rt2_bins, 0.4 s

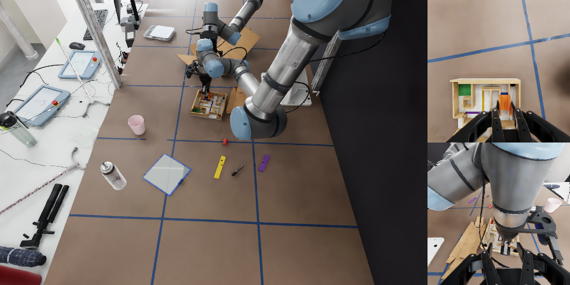R 436 42 167, 0 71 -71, 100 0 0, 62. L 450 101 40, 0 0 -100, -18 -98 0, 28. Camera 372 1111 1020, 2 -57 -82, -100 -3 -1

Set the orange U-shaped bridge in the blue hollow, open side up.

0 128 128 128 128 128 128 74 128 128 124 128 128 128 254
